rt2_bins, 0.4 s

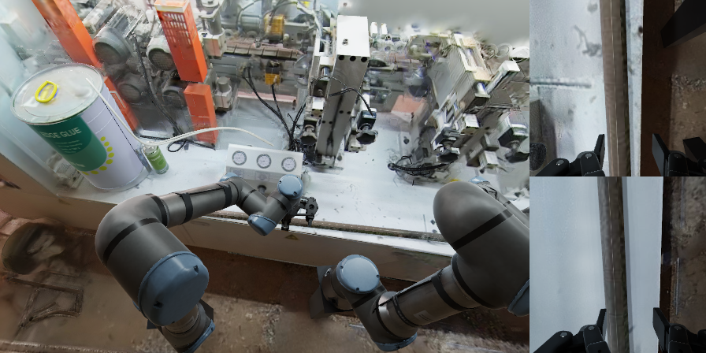R 105 -840 672, 6 -2 -100, -97 24 -6, 52. L 253 -128 665, 9 -2 -100, -97 24 -9, 52. Camera -181 -18 1687, 53 -3 -85, -8 -100 -1

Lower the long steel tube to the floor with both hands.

0 131 127 128 128 130 128 104 131 127 129 130 133 128 104
